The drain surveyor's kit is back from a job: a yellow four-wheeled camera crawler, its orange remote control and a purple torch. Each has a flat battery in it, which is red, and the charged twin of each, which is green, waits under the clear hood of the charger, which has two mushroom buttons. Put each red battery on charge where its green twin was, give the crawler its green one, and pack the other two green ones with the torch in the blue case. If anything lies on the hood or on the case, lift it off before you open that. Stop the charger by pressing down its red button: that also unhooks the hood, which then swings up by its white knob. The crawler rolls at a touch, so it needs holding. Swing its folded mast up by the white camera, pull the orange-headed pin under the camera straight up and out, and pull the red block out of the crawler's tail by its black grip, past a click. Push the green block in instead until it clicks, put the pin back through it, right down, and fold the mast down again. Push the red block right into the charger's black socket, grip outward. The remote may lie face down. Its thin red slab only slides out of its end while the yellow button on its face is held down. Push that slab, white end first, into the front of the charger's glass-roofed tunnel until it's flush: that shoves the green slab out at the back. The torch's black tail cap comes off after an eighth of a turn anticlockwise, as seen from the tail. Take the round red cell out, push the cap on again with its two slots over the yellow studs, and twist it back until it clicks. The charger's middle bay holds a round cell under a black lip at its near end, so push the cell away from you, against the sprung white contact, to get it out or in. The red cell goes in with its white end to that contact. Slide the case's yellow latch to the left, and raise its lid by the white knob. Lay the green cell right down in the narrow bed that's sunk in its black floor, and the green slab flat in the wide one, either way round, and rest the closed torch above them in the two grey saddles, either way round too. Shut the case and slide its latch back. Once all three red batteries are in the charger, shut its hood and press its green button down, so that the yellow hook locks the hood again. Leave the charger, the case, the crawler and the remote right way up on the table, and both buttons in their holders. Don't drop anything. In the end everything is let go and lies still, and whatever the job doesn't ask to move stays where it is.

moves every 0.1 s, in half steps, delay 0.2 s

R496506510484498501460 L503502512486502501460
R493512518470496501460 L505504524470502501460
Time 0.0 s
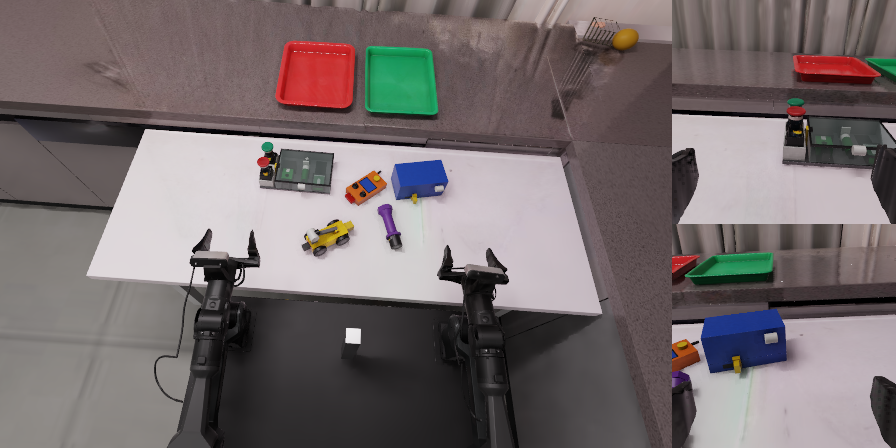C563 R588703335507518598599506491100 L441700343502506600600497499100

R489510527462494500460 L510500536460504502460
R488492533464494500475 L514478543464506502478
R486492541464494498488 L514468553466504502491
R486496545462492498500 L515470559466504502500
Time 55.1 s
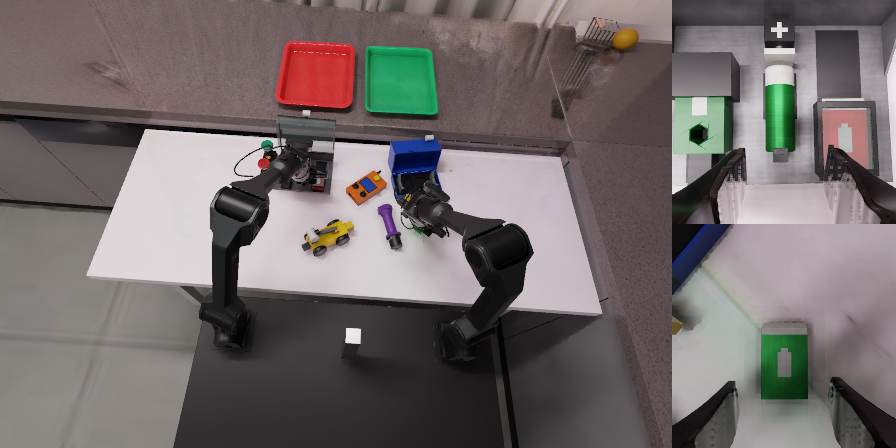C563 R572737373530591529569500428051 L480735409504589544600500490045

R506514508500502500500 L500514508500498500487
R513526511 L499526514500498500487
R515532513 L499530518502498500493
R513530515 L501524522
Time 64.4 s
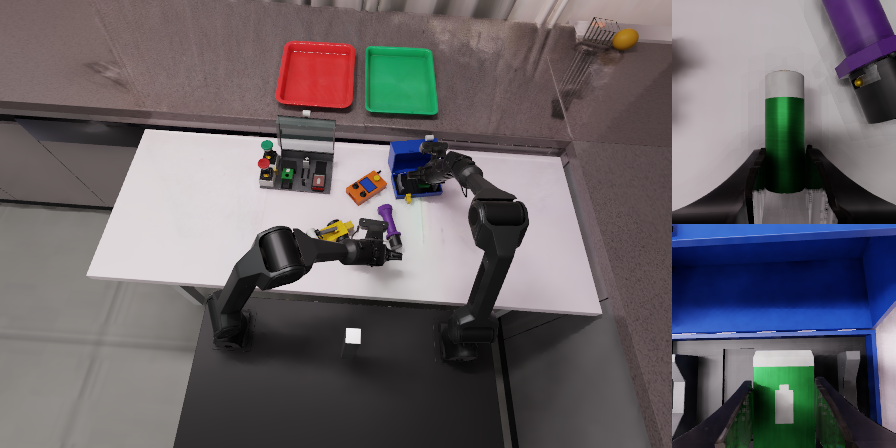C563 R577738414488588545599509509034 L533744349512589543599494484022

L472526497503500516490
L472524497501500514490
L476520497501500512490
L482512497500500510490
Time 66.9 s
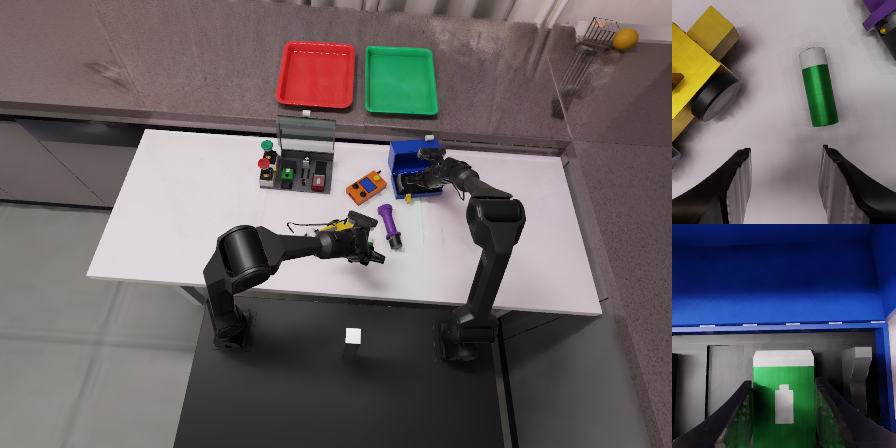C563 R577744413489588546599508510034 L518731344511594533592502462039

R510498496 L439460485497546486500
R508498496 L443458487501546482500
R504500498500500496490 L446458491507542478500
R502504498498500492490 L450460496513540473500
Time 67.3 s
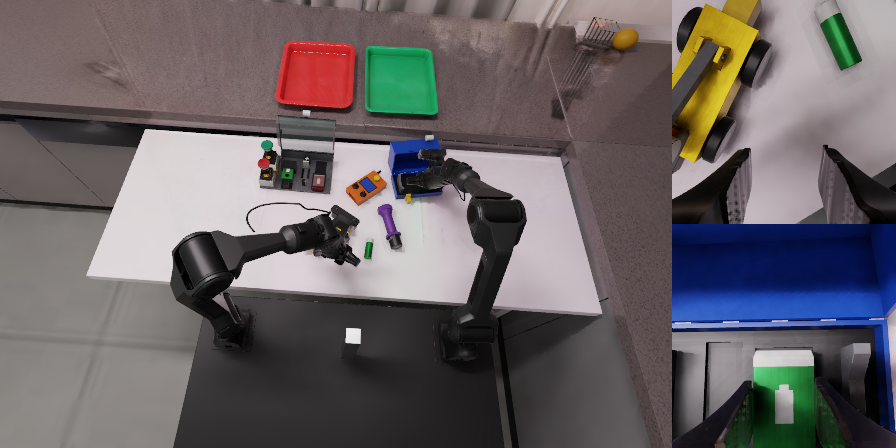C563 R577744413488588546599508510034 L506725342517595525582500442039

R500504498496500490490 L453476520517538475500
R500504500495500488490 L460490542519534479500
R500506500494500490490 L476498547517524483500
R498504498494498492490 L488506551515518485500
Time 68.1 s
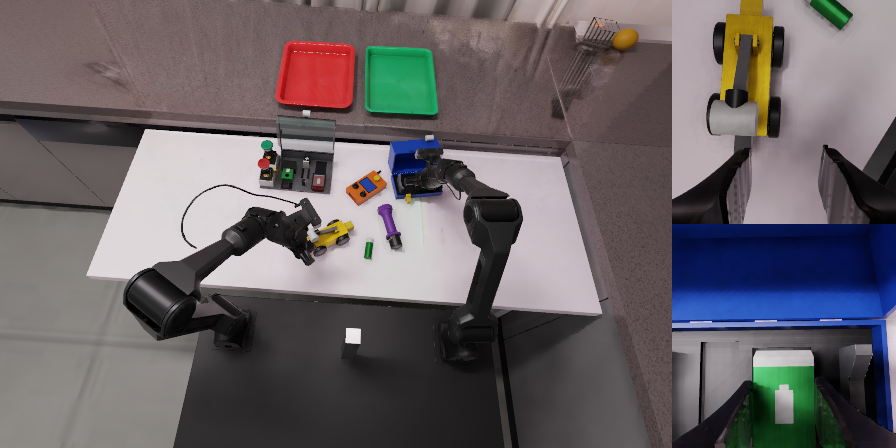C563 R577744413494589544600502509034 L488718345540589521552497414039

L502516538504498492500
R500504500496500496490 L502514536504496492500
L502514534504496494500
L502516534504496494500
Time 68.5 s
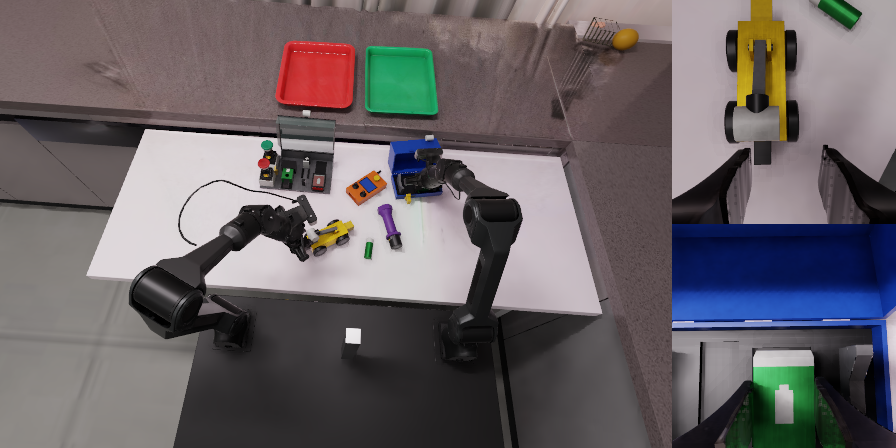C563 R577745413495590544600501510034 L486719349544587522545500411039

L502516534502494494500
L503512528502492494500
L507510524500490494500
L507508522500490494500
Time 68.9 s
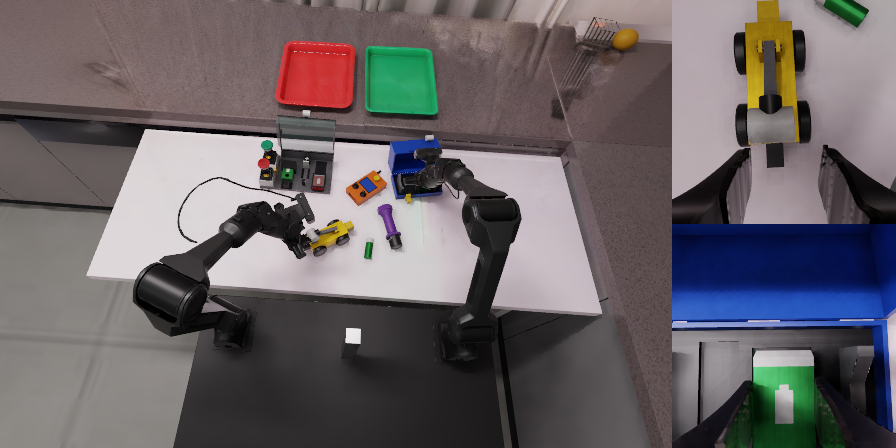C563 R577745413496590543600500509034 L485720351545587522543501410039

L507508520500490494500
L509508520500490494500
L509508520500490494500
L507506516500490494500
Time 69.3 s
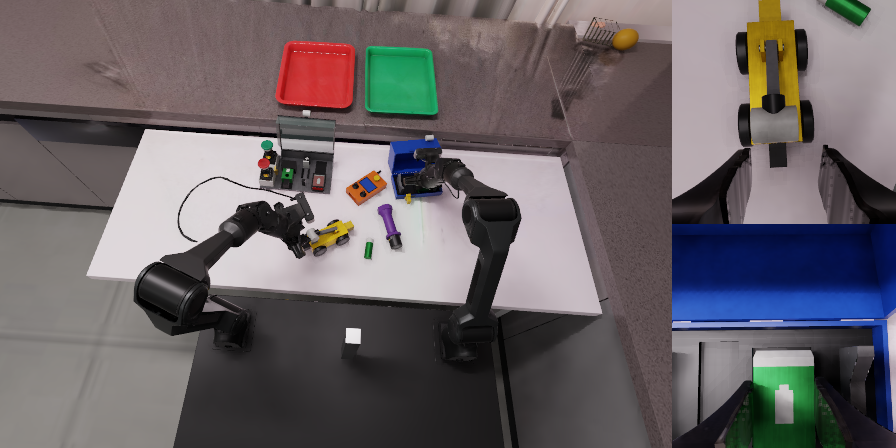C563 R577745413496590543600500509034 L485721352545587522542501409039

L504502510500494496500
L502500506
L500502502
hold
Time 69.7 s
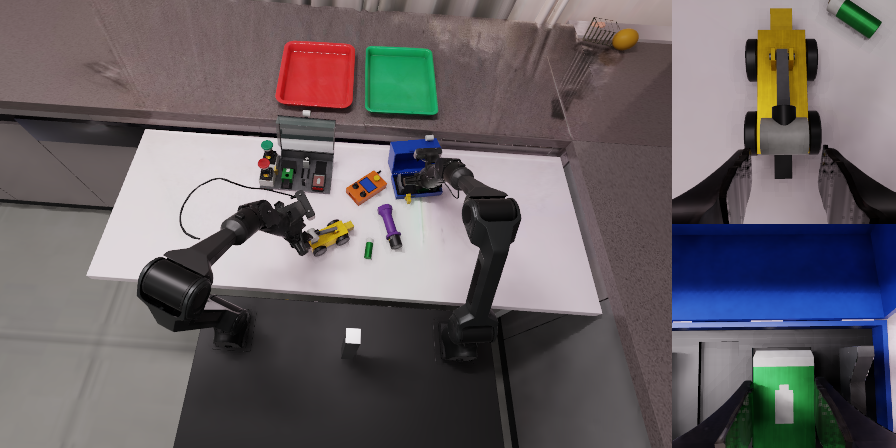C563 R577745413496590543600500509034 L486722354546585524546500411039

hold
hold
hold
R500500500500500500514 L508510502500500500513
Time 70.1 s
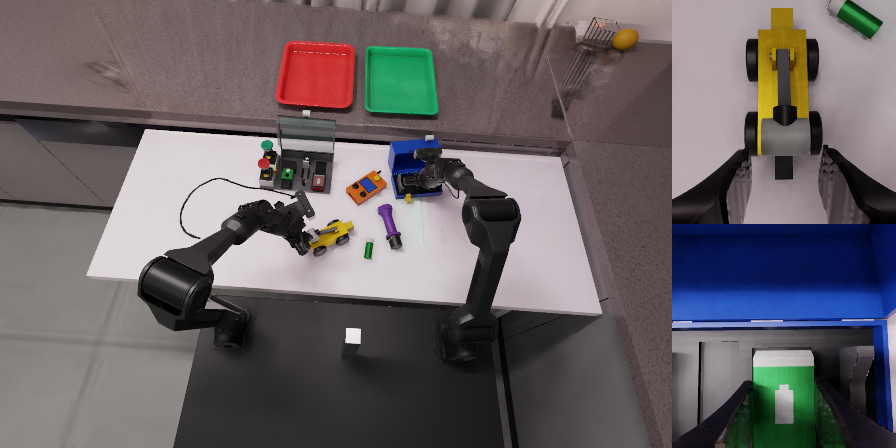C563 R577745413496590543600500509034 L486722354546585524546500411039

R500500500500500500508 L516522505500500500513
R500500500500500500505 L518528507500500500506
L520528505
R502470496 L518526503
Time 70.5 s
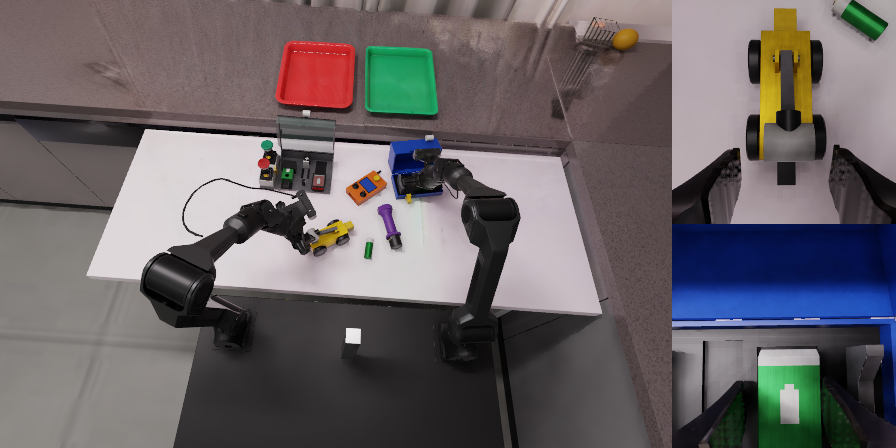C563 R577745413496591542600500510042 L487724355546585524547500412051

R504446490 L516524501
R501424484 L514522501
R499412482502502500500 L512522499
R481430475492514506500 L508514498
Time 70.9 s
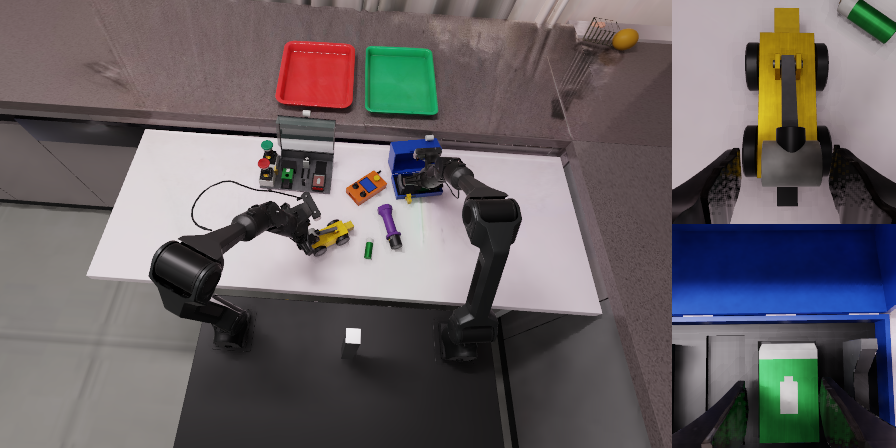C563 R577742412496591542600500510041 L489728357546585524548500412051

R462452468485524513500 L506506496
R448470462477532517500 L504500494
R440478459475534517500 L504500492
R442480459475534517500 L502500492
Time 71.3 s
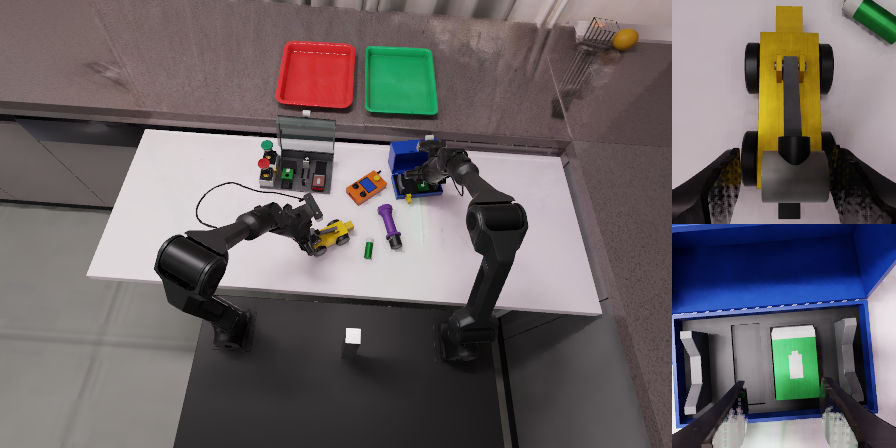C563 R574733408496593537600504501041 L490730357546585525548500412051

R442480459475536517500 L502500492
R444482459475536519500 L502500494
R440482457473536519500 L502498496
R440484455471536519500 L502496498
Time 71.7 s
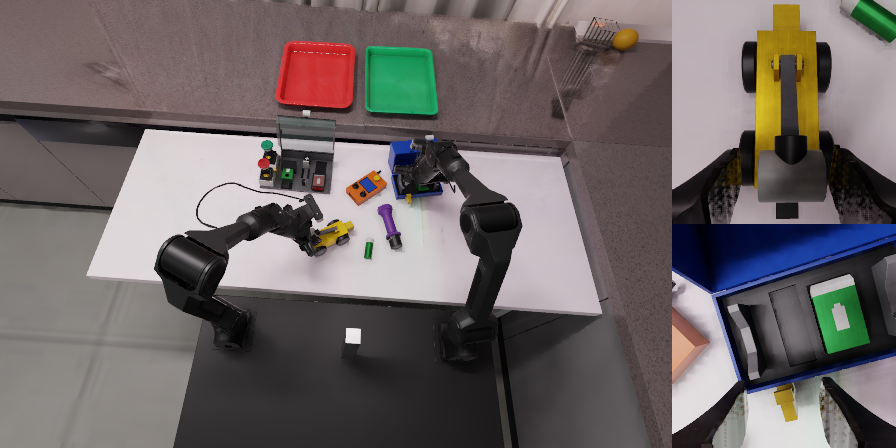C563 R566730403495597525597511480041 L490731357546586524547500412051

R438486451469536519500
R436492449469536521500
R433496447467534522500
R429504445467534524500
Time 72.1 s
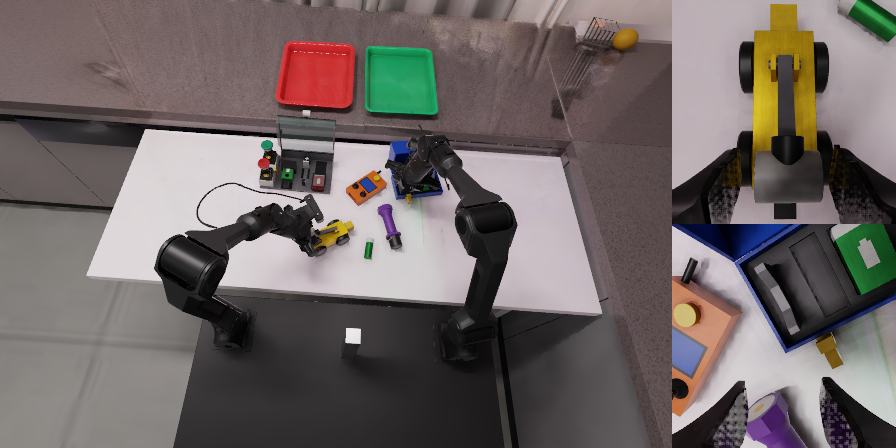C563 R557727398490598514590515458041 L491731357546586524547500412051

R427510441467534524500
R423516438465532524500
R421522432463532522500
R419526430459532522500
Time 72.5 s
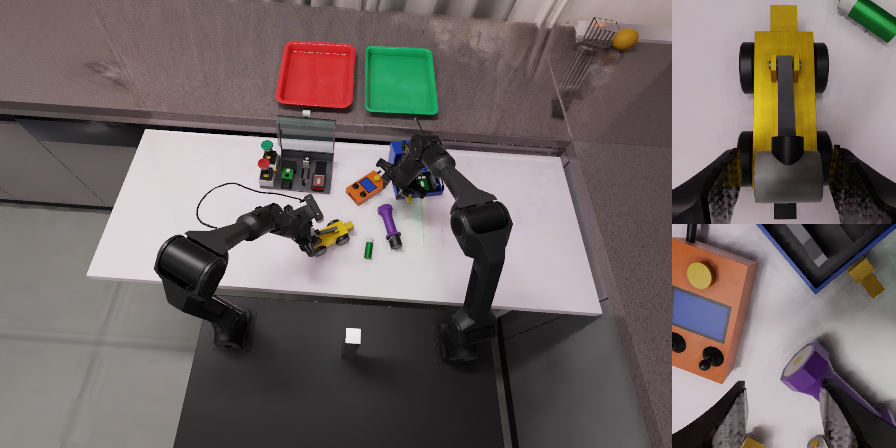C563 R547727392480598505577519439041 L491730357546585524547500412051

R419526428457532520500
R443520443467520516500
R449516444469518513500
R451516444468516511500
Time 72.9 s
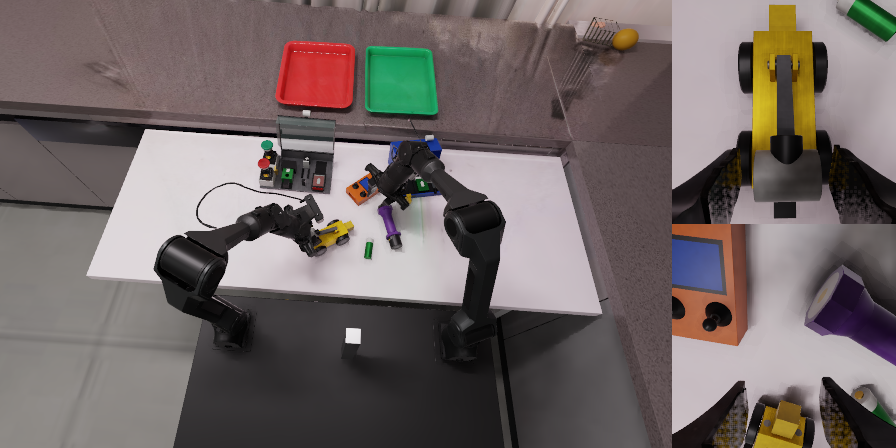C563 R536730385470595495563516424041 L491730357546586524546500411051

R449516444468518511500
R462512452474512509500
R466510456476508509500
R468508459476508509500
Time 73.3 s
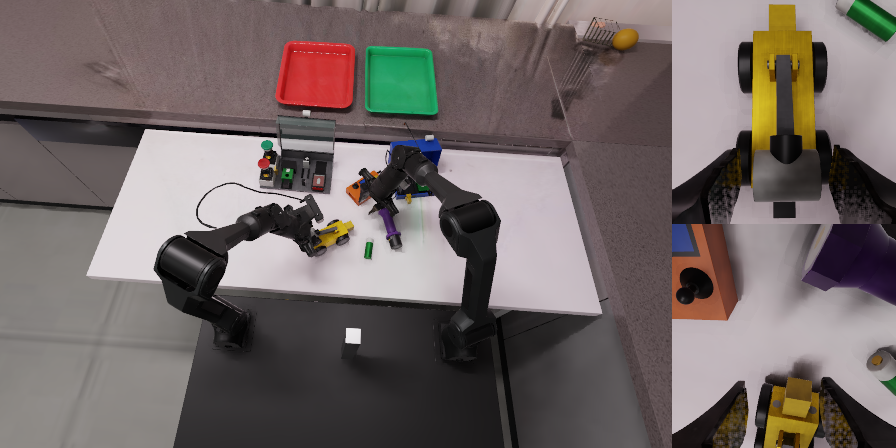C563 R531732381466593490555511417041 L491730356546586524547500412051

R468510459476508507500
R472508459476508507500
R472506459478506507500
R474506461478506507500
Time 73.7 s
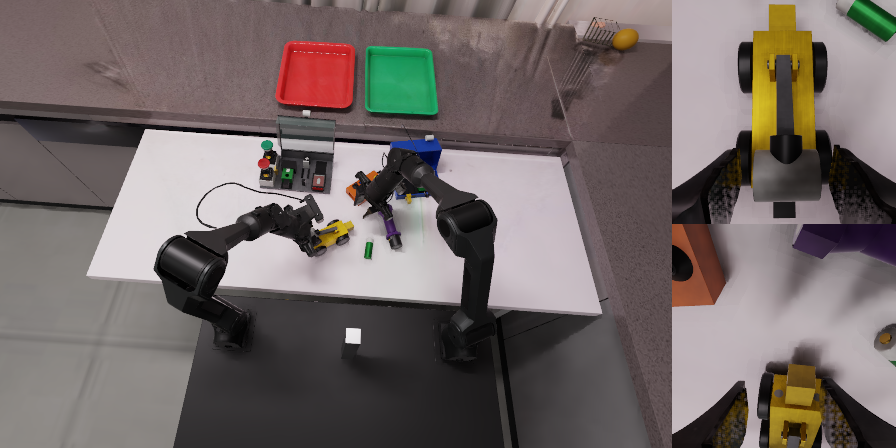C563 R526734379463592486549507413041 L491730356546586524547500412051

R476506459478504507500
R476506459478504507500
R480504463482502505500
R484502467484500505500
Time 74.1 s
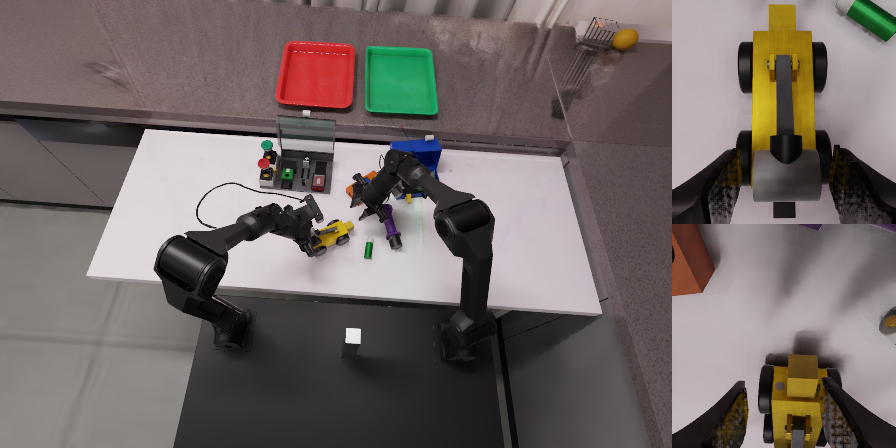C563 R524734377461591484546505411041 L491730356546586524547500412051

R489502468484500505500
R491502470486500505500
R491502470486500505500
R491502470486498505500
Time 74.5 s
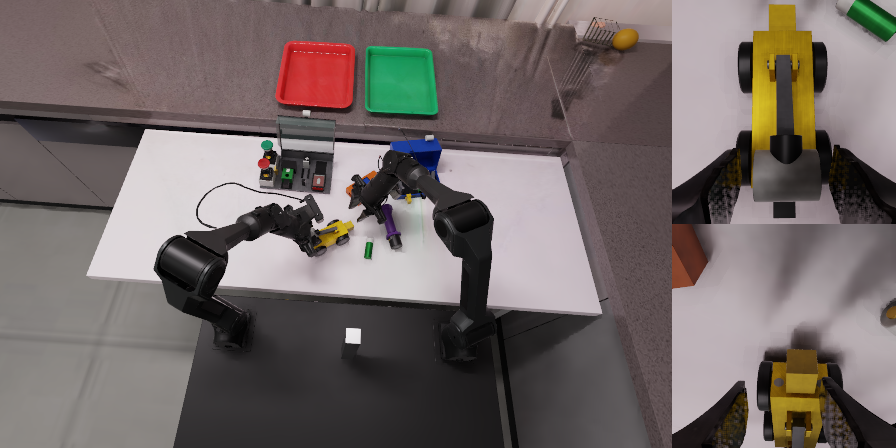C563 R523735376460590483544503410041 L491730356546586524547500412051

R493500476488498505500
R495500482490498502500
R497500486494498500500
R500500492
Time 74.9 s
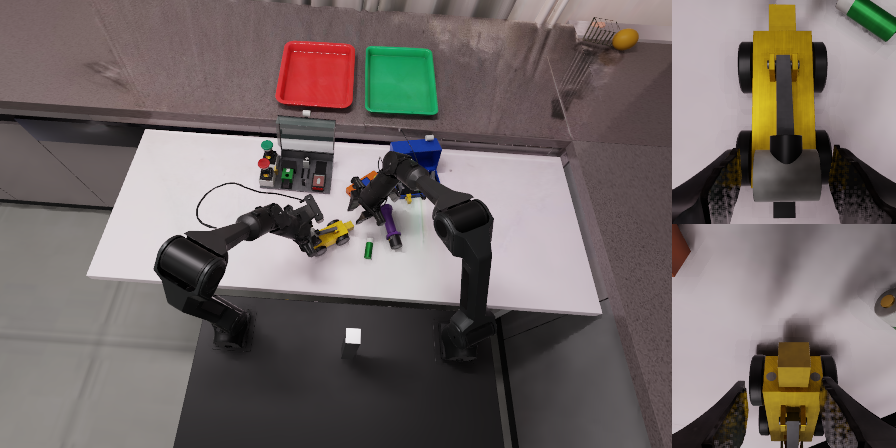C563 R522735374458589480544500410041 L491730356546586524547500412051

hold
hold
hold
hold
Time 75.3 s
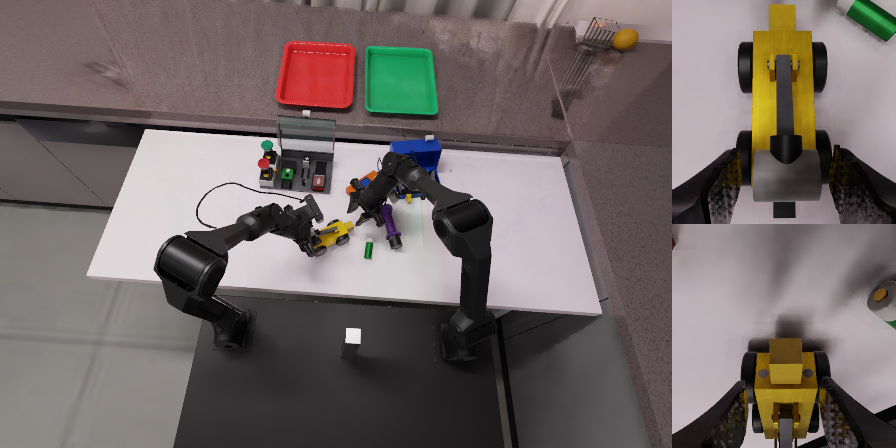C563 R522735373458588478544498410041 L491730356546586524547500412051

R496516498
R490528494498498500500
R488534495
R486534499
R488526501
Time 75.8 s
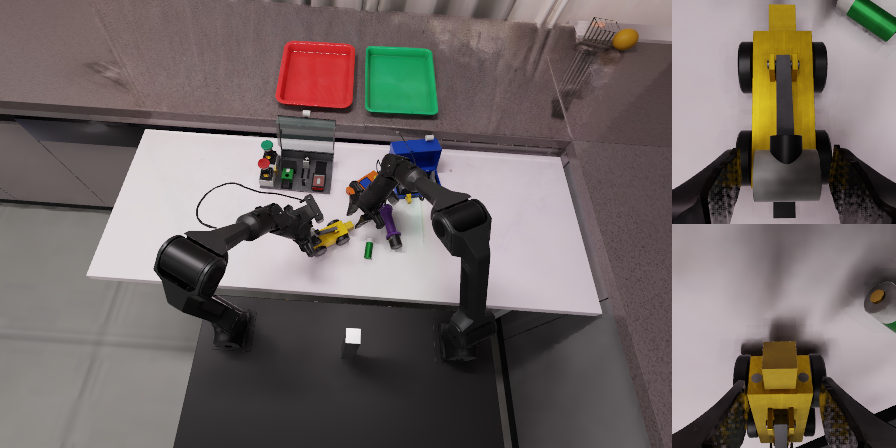C563 R521737371459588476545496411041 L491730356546586524547500412051

R488522503
R490516504
R490516504
R490516502
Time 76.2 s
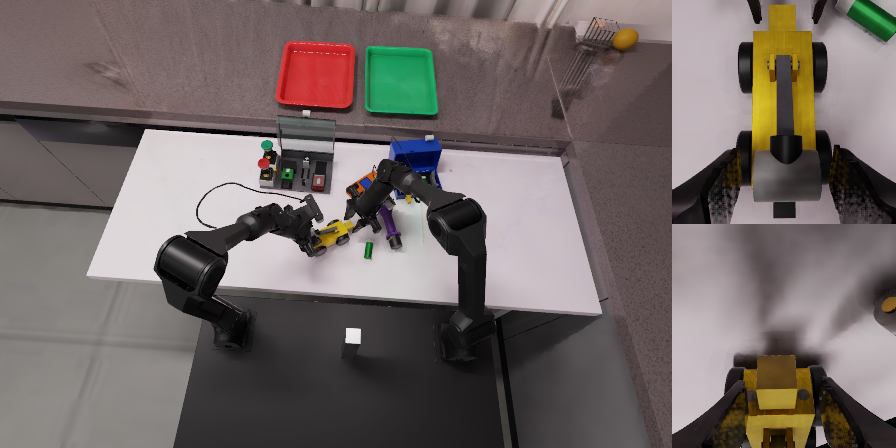C563 R520741370459588475546496411041 L491730357546586524547500412051

R488516501
R490514502
R494508504
R498504506
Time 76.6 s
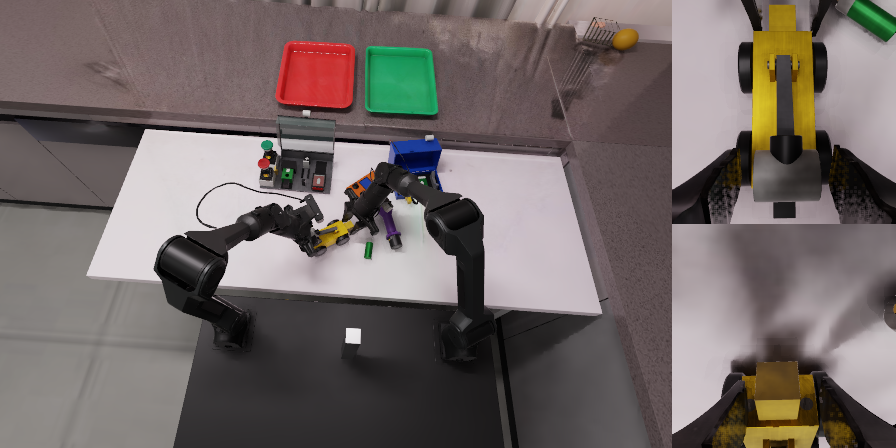C563 R518743370459588475546496411041 L491730357546586524547500412051

R498502508
R498502508
R498502508
R498502506
R500502504
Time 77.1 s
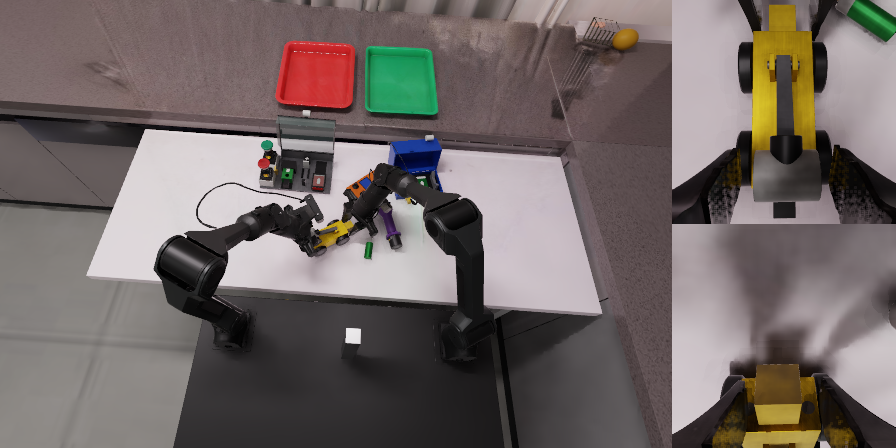C563 R518744369459588475545496411041 L491730357546586524547500412051

hold
hold
hold
hold
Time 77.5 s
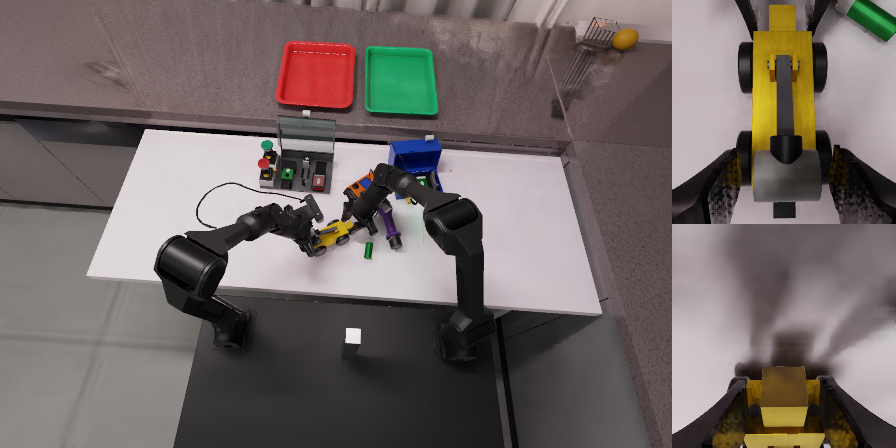C563 R517744370459588477545498411041 L491730357546586524547500412051

R500500500498500500460 L500500500502498500476
R500500500498500500460 L500498500502498500476
R500500500500500500475 L500500500500498500488
R500498500500500500479
R500498500500500500479
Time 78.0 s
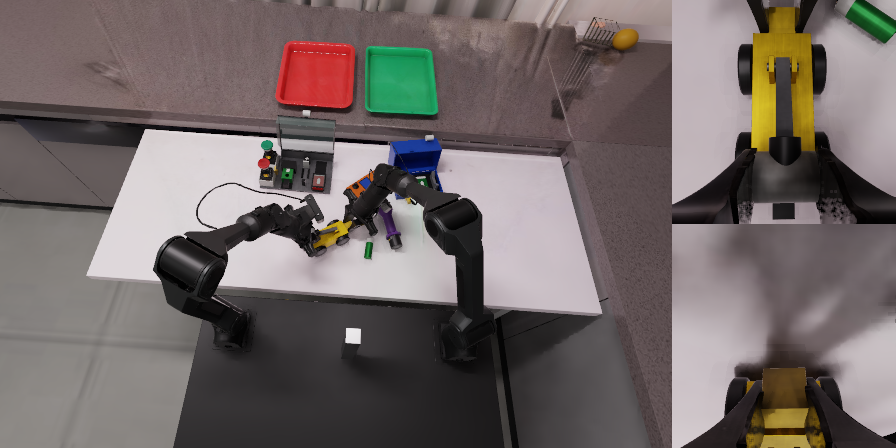C563 R517744370459588476546497411022 L491730356546585524547500412032

R500498500500500500479
L506484504502498498506
L516466509
L527454515502500494500
L533450518502500494500
L539454520504500494500
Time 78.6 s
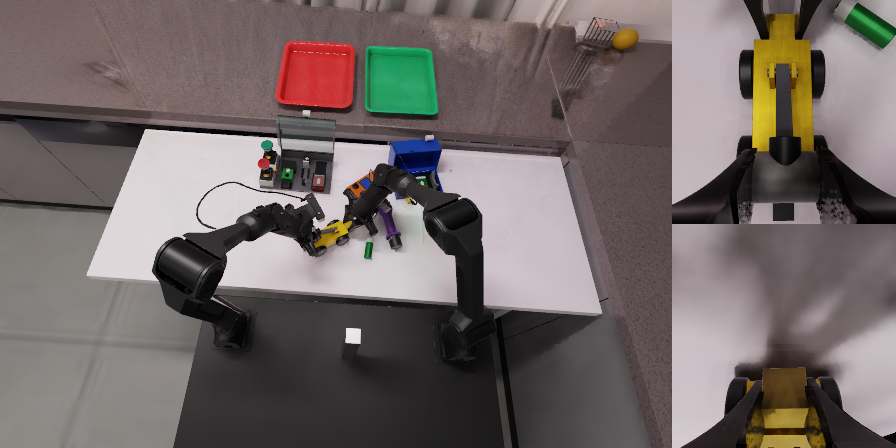C563 R517744370459588476546498411022 L492728357546585525547500412032

L543460522504500494500
L547468526504500494500
L549476528
L533486520
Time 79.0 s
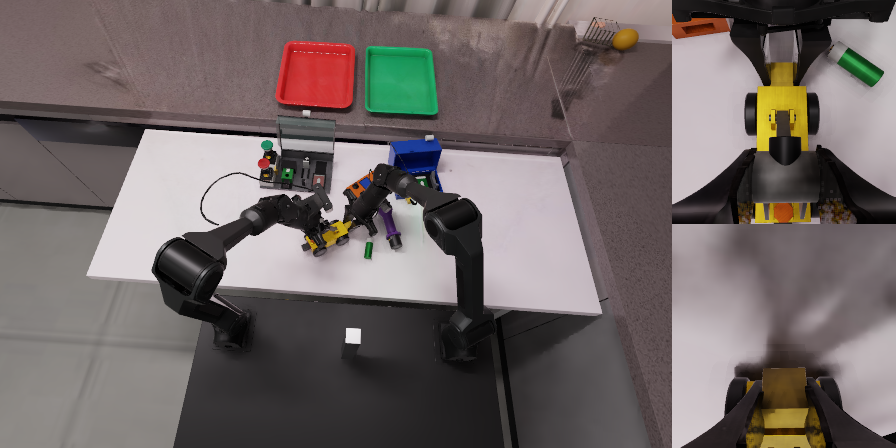C563 R517744370459588476546498411022 L498721360549583526547500412032

L531492519502500498500
L531496519
L533496518502500496500
L525498515
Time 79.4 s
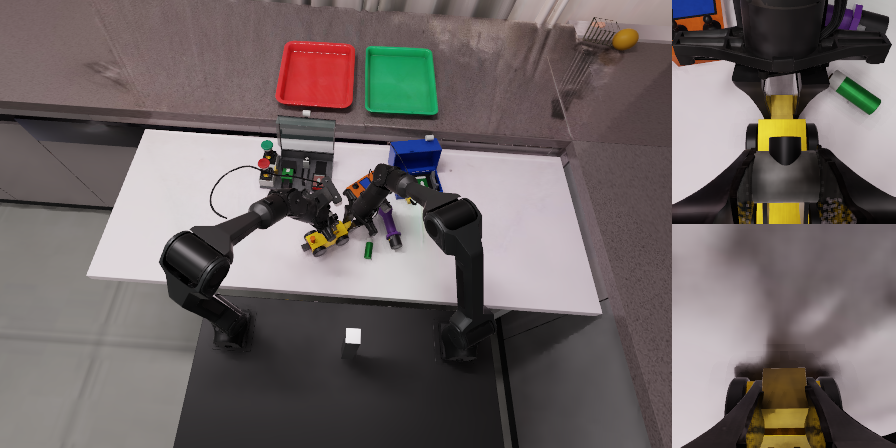C563 R517744370459588476546497411022 L503718363550582527547500412032

L521500513
L521500513
L521502513
L521502513502500496500
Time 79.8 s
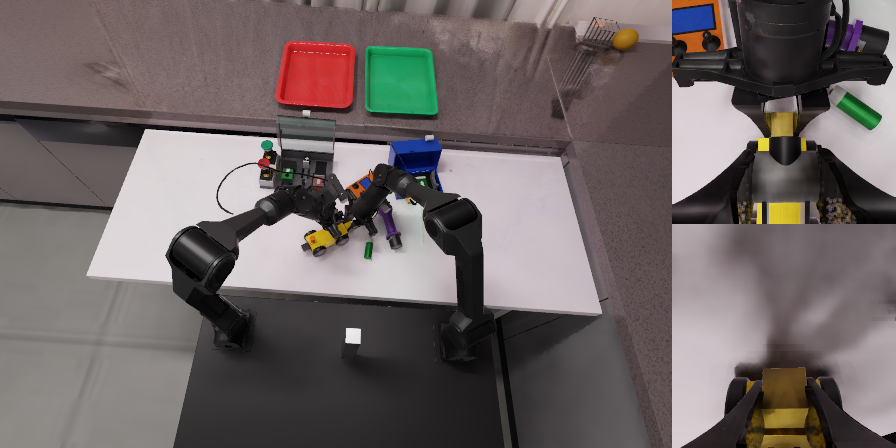C563 R517744370459588476546497411022 L507718365551582527547500412032

L521502513
L521502513
L516502509
L510502508
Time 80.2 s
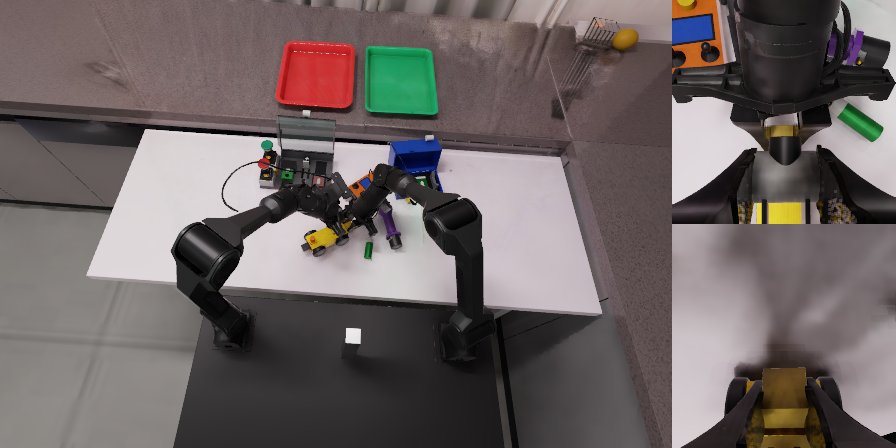C563 R517744370459588476545497411022 L510718367552581527547500412032

L506500506
L504500504
L504500504
L504500504
L504500504
hold
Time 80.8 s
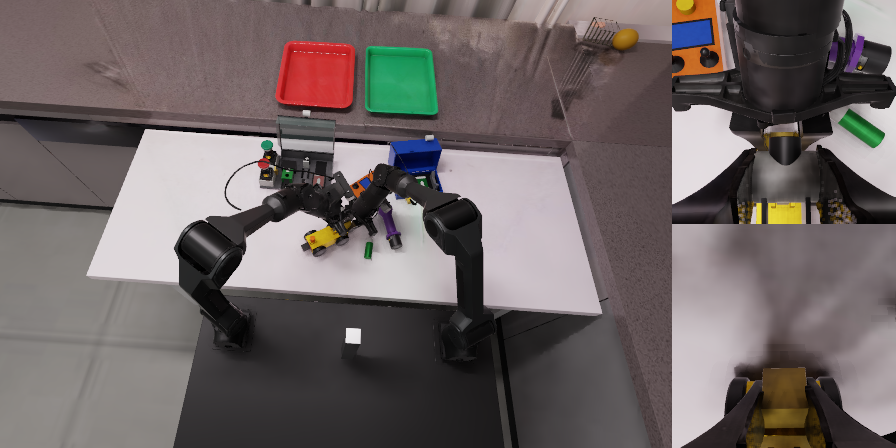C563 R517744370459588476545497411022 L511718367552581527547500412032

hold
hold
hold
L500498502502500500520
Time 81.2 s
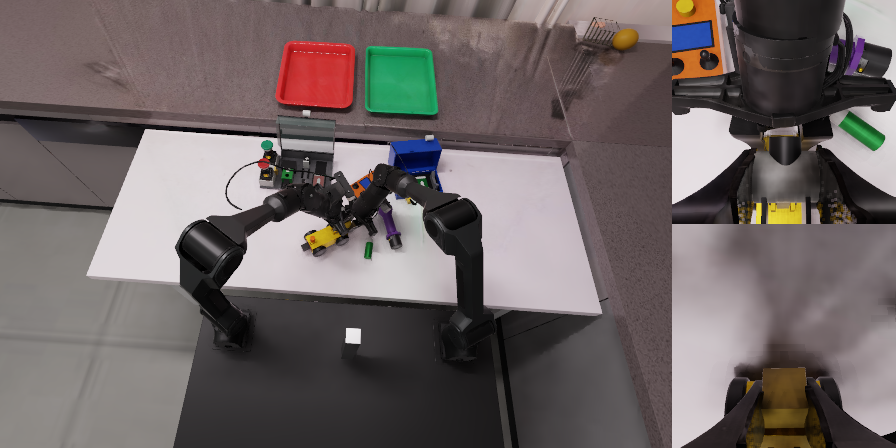C563 R517744370459588476545497411022 L512719367552581527547500412032

L500498502502500500520
L500498500502500500511
hold
hold
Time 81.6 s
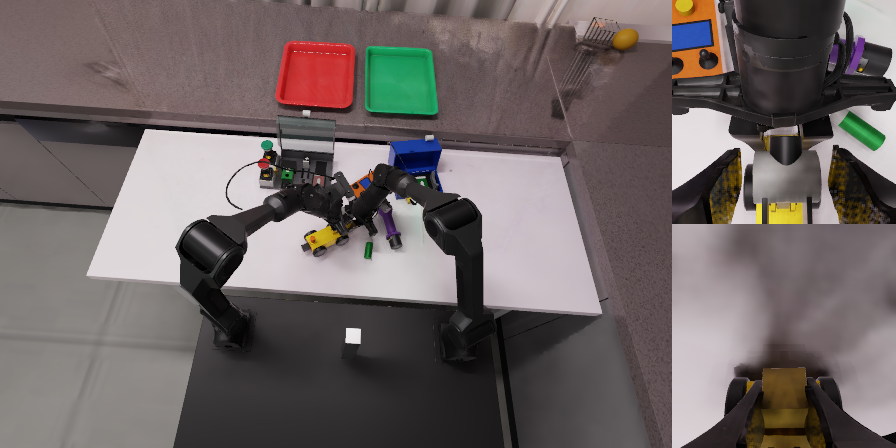C563 R517744370459588476546497411022 L512719367552581527547499412050

hold
hold
hold
L480476491502498500500
L461452482
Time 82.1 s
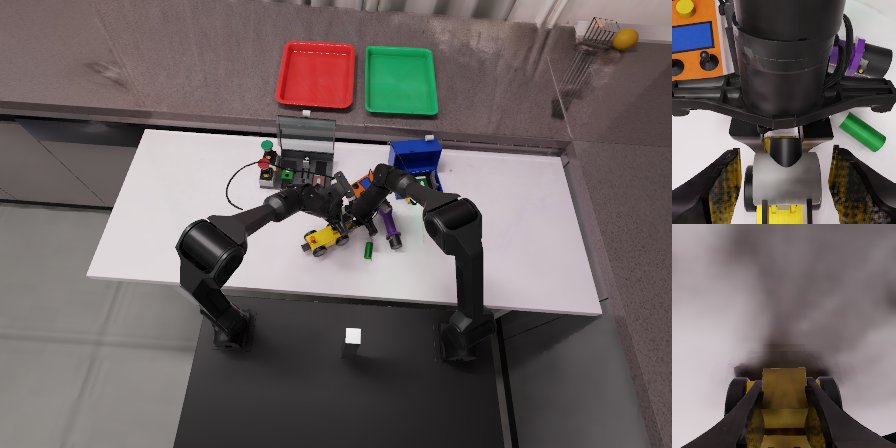C563 R517744370459588476546497411022 L512719368552581527547500412051

L442456465512488497500
L432476449518480495500
L446496458516480495500
L450500464522480489500
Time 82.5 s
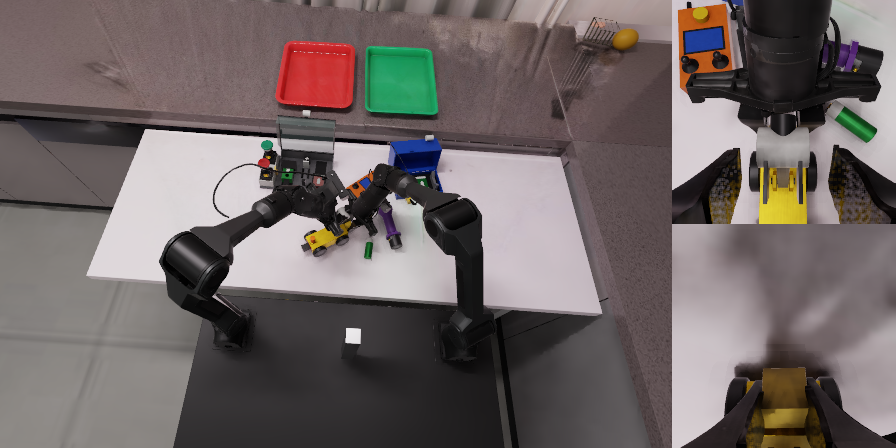C563 R517744370459588476546497411022 L506712363553578533550503413051

L446498464527480485500
L457498474523484487500
L453498476525482483500
L445496475531482479500
